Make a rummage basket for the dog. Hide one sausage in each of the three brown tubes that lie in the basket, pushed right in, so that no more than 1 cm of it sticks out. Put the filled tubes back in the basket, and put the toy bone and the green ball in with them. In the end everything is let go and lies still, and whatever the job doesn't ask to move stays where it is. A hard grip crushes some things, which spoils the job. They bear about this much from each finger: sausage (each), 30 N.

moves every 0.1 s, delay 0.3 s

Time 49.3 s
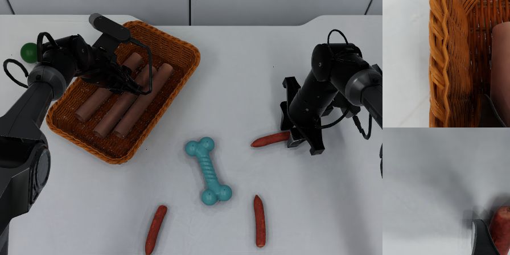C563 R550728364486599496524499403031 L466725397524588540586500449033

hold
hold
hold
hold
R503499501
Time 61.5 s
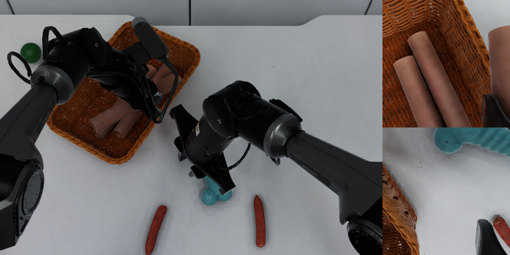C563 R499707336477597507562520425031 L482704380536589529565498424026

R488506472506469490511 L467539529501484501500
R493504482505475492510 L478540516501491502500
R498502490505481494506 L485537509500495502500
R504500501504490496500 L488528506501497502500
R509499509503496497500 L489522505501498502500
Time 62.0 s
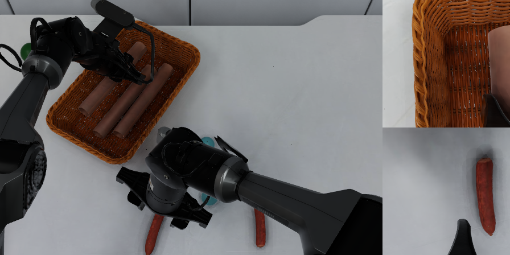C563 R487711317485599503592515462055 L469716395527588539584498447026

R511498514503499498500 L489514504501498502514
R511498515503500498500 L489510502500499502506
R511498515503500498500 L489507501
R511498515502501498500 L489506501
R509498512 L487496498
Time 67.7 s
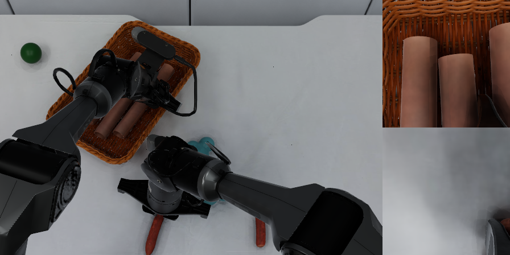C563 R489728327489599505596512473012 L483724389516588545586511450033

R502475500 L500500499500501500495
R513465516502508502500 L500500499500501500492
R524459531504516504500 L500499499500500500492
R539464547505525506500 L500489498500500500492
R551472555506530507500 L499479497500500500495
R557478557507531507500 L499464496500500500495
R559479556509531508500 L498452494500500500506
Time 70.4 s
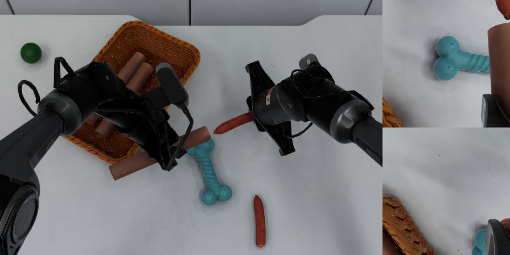C563 R531702362485591539537541417011 L497703348551586503542478412026

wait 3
R496498498
R492495496
R488496494
R487497493
R486500491
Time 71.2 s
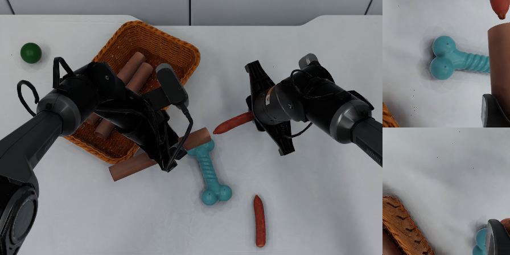C563 R531702362485591539537542417011 L497703347551586502542477412026

R485501490
R482502489
R480503488
R477503488
R477503488
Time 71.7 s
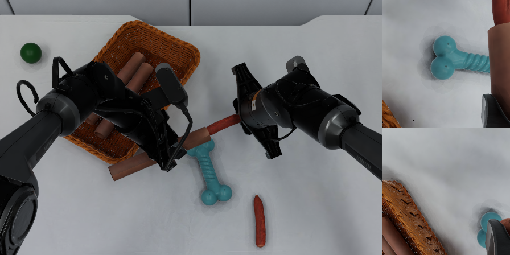C563 R524700360485590540537543418011 L496703347551586503542478412026

R480503489
R484502491
R490502494
R494502496
R497502498498500499515
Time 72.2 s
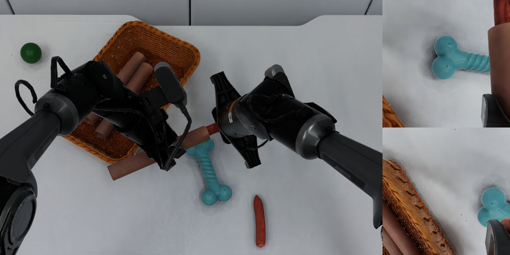C563 R516700355485590540537543418011 L496702347551586503542478412026

R499503498498500499515
R507504501496497505510
R516508502493494510500
R521509505491492514500
R523507507491492516500
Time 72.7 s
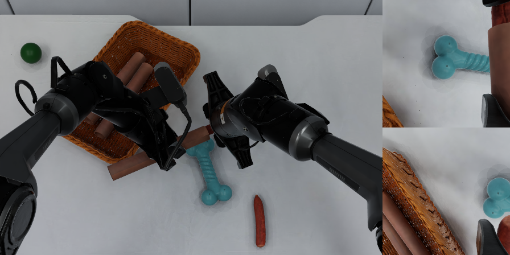C563 R514699355483590540538544418025 L496702347551586503542478412026

R514505503494494511495
R505504499496496506495
R500504496497498502492
R499504495498499501492
R500505495497500500492
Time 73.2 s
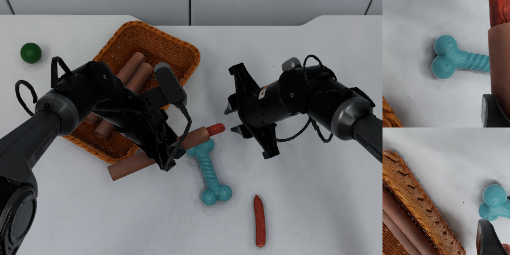C563 R521701359465589530536543417022 L496703347551586502542477412026

R500505495497500500493
R501505496498500500495
R501504496
R501504497
R501502498
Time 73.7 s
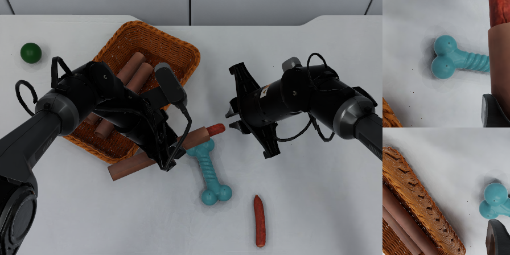C563 R521701359464588530537543417008 L496703347551586502542477412026

R501502499
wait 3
R498500499499500500495
R496500498499500500495
R493500498
R490499497
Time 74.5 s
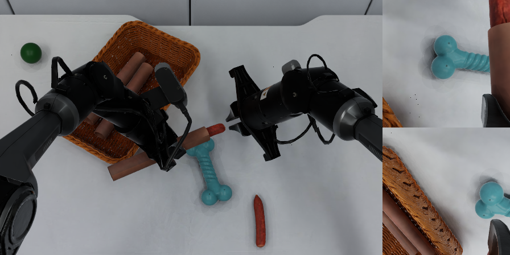C563 R521702358464589528537542417002 L496703347551586502542477412026

R484499495
R480498495
R479498495
R479498496
R482497498
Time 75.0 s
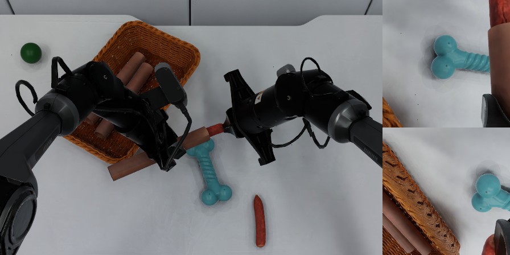C563 R518702355464589526537540416000 L496703347551586502542477412026

R485497500
R490497503503501500500
R494496505503501501500
R495496505503500501500
R495496506503500501500
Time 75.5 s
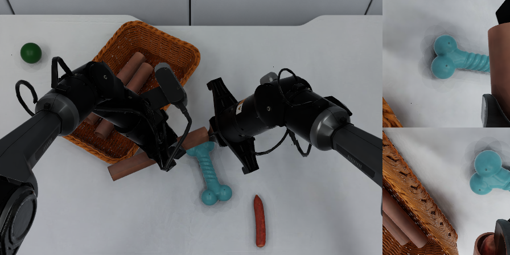C563 R512703352465590525537538415000 L496703347551586502542477412026

R495496506503500501500
R495496505503500501500
R496496504503500501500
R497497503
R497498501
R498499500
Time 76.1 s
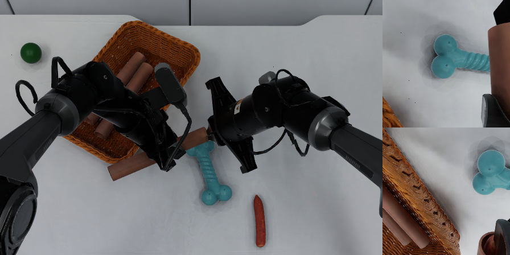C563 R512702353465589527537540416000 L496703347551586502542477412026

R498499500
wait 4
R506500502 L495490501501499501500
R514500506 L490480501501498502500
R522504497501494495508 L482485524503489507500
R530508487502489490508 L475494546505481512500
R531513468503481483516 L472504566508474514500
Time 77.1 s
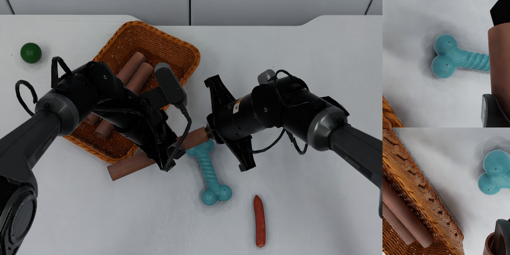C563 R511702353464589528538542417000 L496702347550586503542478412026

R527515455505475478512 L470512575510470515500
R525515447506470475518 L470512578513468512500
R524514445508467474513 L472508580516468509500
R528511448509465474519 L478513568515475506500
R531509451510463474513 L483519555513480503500
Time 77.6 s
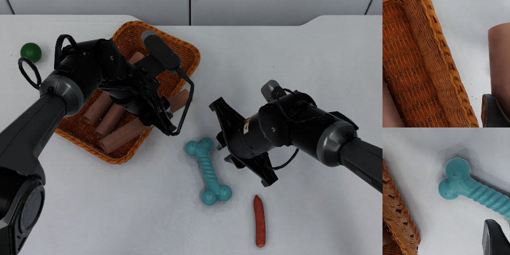C563 R519706341475594525565535432022 L487703370530592524569496428026

R532507457510463475518 L489530534509488502500
R533506461511464476513 L493537521505493501500
R529504471509469480513 L495534513504497500500
R525502479508475484507 L496531509
R518500490505485490500 L496522507
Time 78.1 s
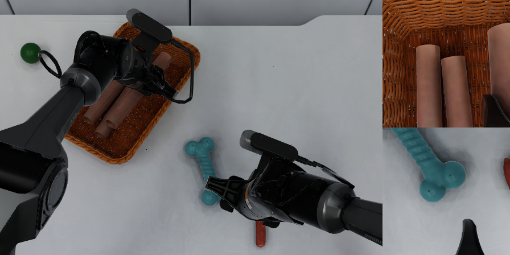C563 R527709319493595530597513479051 L482713388517589543585509448026

R513500496503493495500 L496516507
R510501500501498497500 L496508506501499500514
R509501501 L496502505501499500506
R509501501 L496498505
R509501501 L496497505
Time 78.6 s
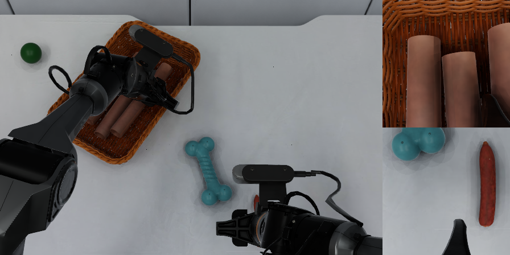C563 R531709314497593535600503502057 L482724389516589543585509449031

R508501500 L494485501
R507501500 L493473497
R505500500 L481462487503501499500
R503500501 L468457480505501497500
L461467479506501497500
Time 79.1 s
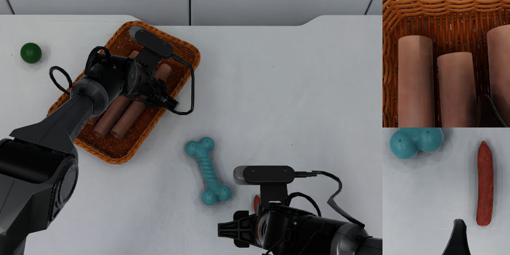C563 R532709314498593536600502503057 L482722389517588544585509449033

L461477483507499498500
L475487491505499499500
L487493497503499500500
L496495500
L497496501
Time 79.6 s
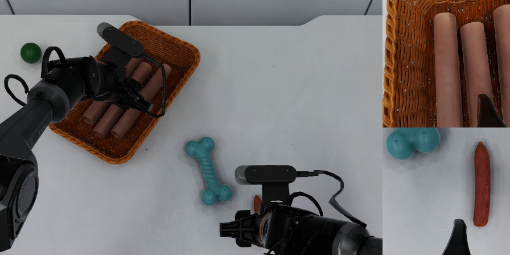C563 R532709314498593536600501502057 L469710381520585548585509449033

L498496501
L498496501
L498497500
L498498500
hold
hold
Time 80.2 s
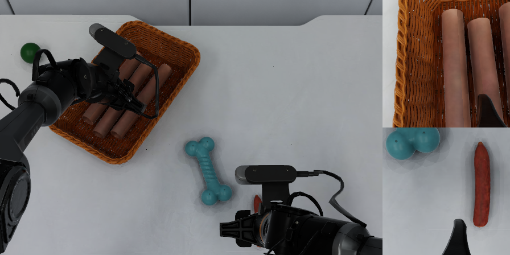C563 R532709314498593536600501502057 L469709381520585549585510449033

hold
R500510500500500500490 L501509503
R500521501500499500490 L502517506500498500500
R500533501500499500480 L503526509500497500500
R499540500500500501484 L503533511500496500500
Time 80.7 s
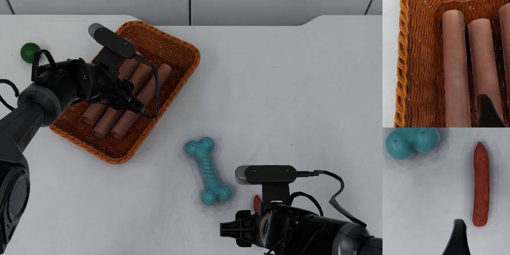C563 R533709314498593536600501503054 L469709381519584550586510449033

R498536501500500502489 L504530510
R498530501 L505524509
R497524501 L506519507
R497522501 L506517507
R498515500 L506512505
